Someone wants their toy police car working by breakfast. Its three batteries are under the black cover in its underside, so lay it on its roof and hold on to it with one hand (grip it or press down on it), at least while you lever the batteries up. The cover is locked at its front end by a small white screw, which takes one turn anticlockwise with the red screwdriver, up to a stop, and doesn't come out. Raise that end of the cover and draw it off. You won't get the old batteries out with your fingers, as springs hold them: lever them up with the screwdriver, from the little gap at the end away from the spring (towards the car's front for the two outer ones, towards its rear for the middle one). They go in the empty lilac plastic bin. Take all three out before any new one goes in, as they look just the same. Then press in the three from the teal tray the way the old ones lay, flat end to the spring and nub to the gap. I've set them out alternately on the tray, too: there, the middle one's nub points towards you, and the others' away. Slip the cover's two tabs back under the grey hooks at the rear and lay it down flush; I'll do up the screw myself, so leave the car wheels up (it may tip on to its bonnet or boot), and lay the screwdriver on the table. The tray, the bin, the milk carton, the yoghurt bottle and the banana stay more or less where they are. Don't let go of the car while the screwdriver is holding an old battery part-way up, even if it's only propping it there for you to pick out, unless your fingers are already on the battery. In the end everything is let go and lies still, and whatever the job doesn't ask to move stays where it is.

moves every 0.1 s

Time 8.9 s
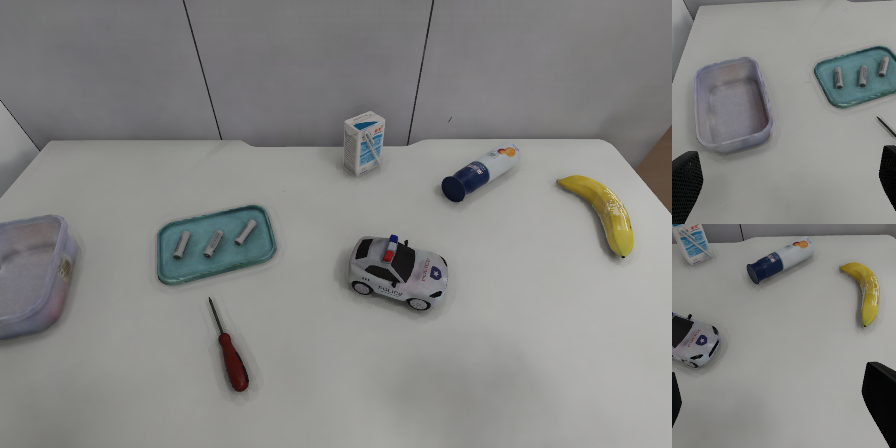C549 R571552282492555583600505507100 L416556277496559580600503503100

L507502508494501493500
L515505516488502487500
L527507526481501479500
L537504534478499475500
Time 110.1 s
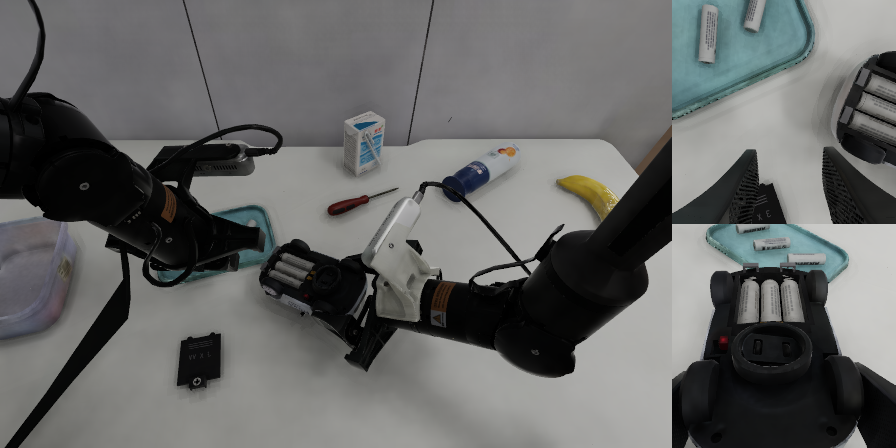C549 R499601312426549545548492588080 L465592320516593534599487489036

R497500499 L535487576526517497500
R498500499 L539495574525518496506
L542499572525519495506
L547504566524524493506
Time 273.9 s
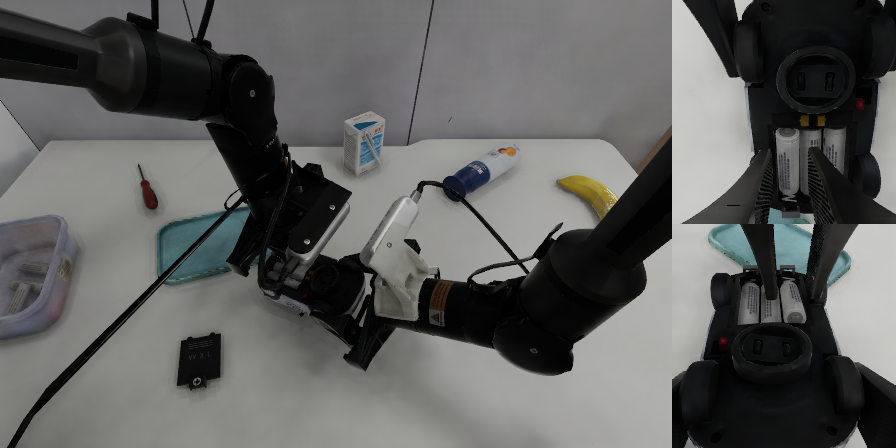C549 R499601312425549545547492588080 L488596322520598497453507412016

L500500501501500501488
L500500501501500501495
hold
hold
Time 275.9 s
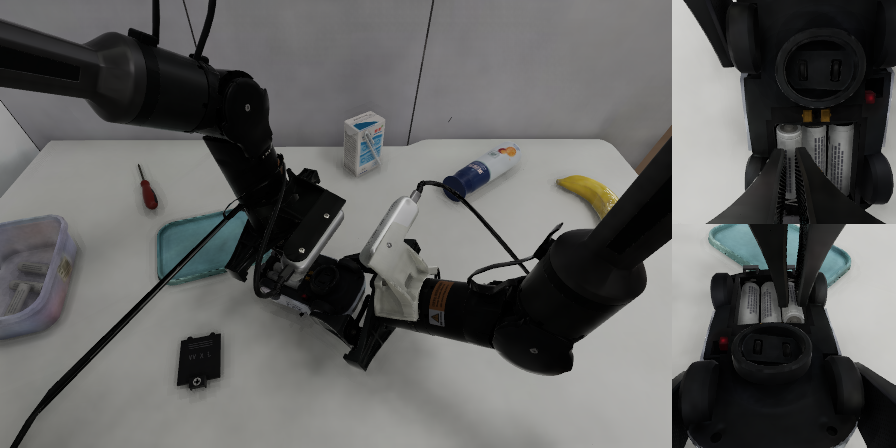C549 R499601312425549545547491588080 L487600323521598499453510412005

L496517499
L498515498
L497513497
L497513497
L497513497
L497513497
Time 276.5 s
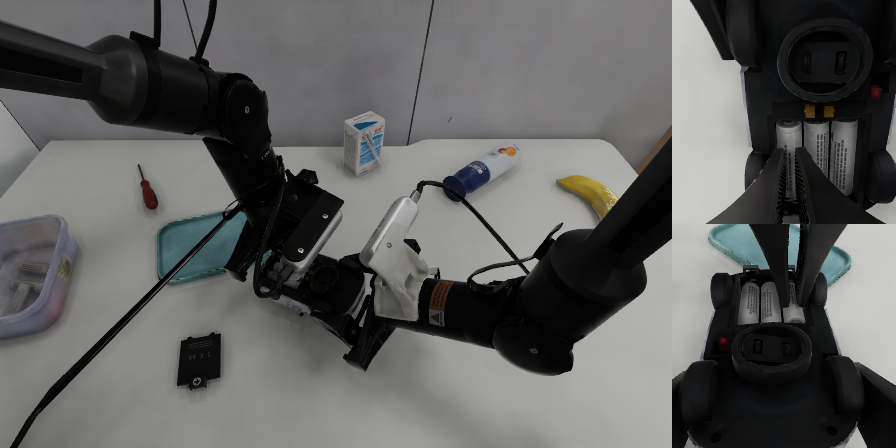C549 R499601312425549545547491588080 L487600324521598500454510412005

L498513497
L498512497
L498509497
L497509497
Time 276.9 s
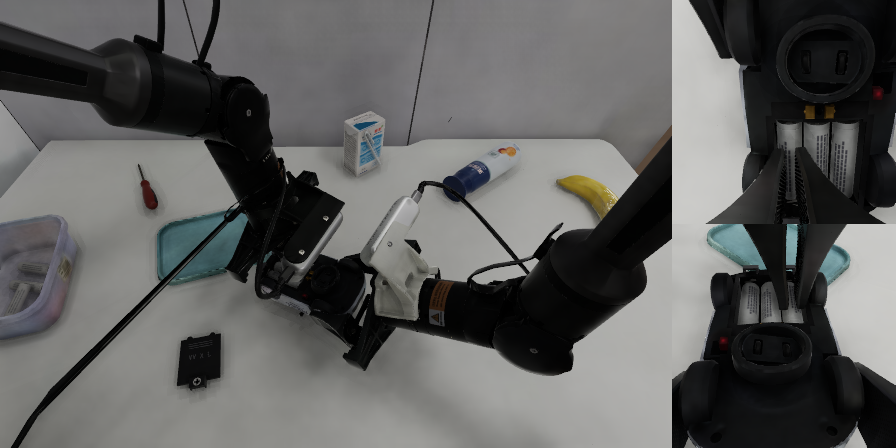C549 R499601312425549545548493588080 L487601324521598500453510412005

L497509496
L497509496
L497509497
L497509497
L497509497
L497509497
L498509496
L497509497
L500496495
L503484494
L502477491498495502500
L503470488497490501500
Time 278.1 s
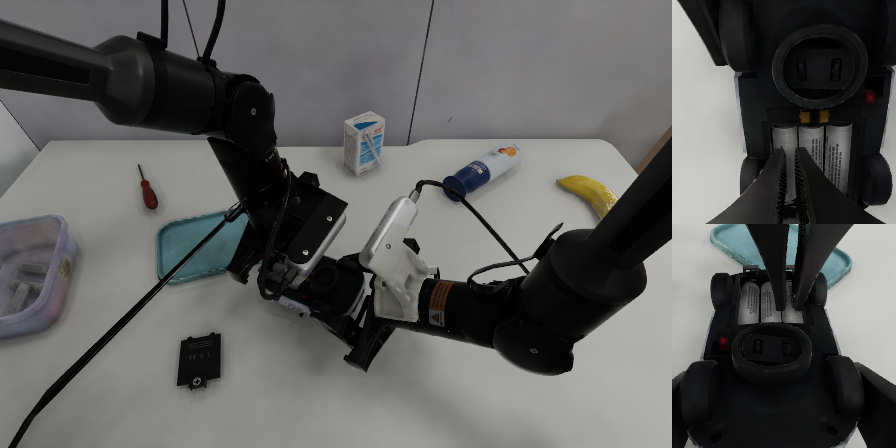C549 R499601312425549545546490588080 L486600322518598498456506411005

L498468483496478501500
L494467481495469501500
L489472476494462502505
L485478472493459503505
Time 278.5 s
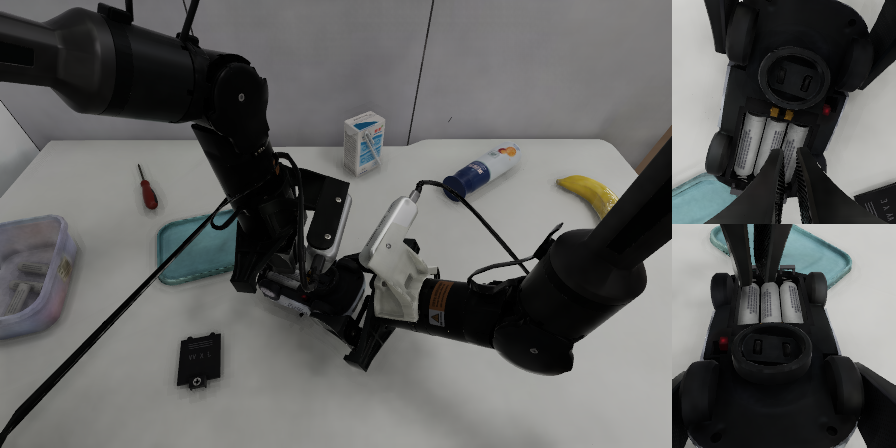C549 R499601312425549544546490588080 L485593315515599498487500401008

L483485471493458503510
L483489472494457503508
L483495474494457503512
L484498476495457502509
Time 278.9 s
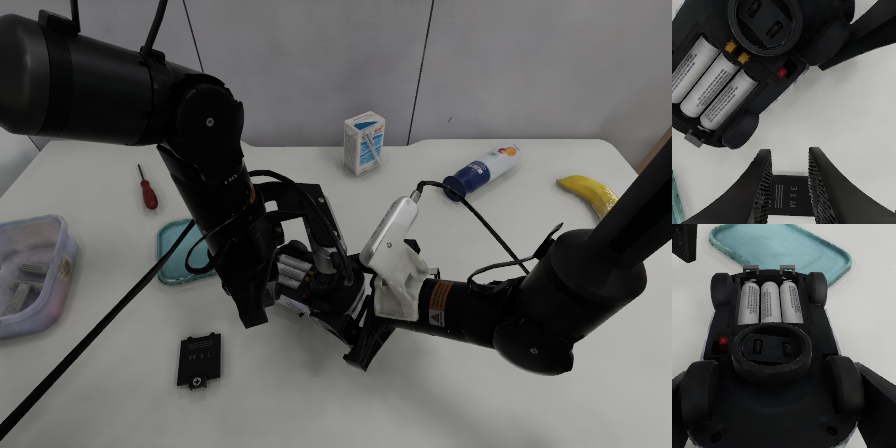C549 R499601312425549544547492588080 L478593305509599495535492407022

L484501480497457502512
L485503484498457502508
L485505487499457502508
L484506488499457502505
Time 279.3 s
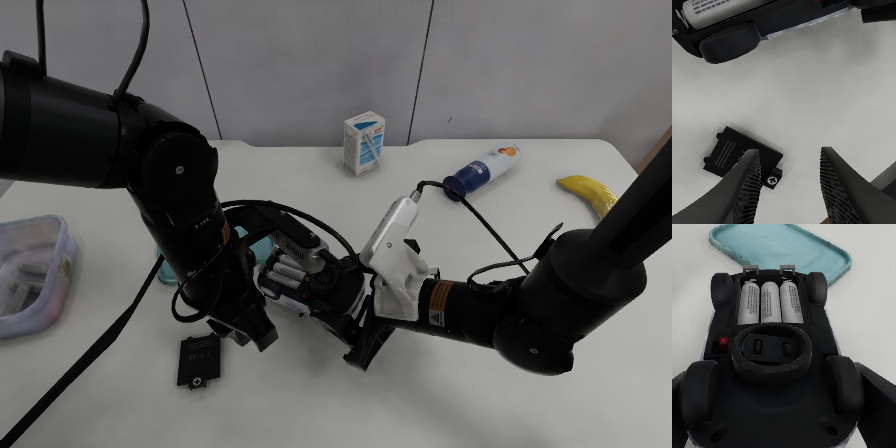C549 R499601312425549544547492588080 L471598297505600493575492434034

L483506489500456502500
L482505490500456502500
L481505491500457502500
L481505492501457502500
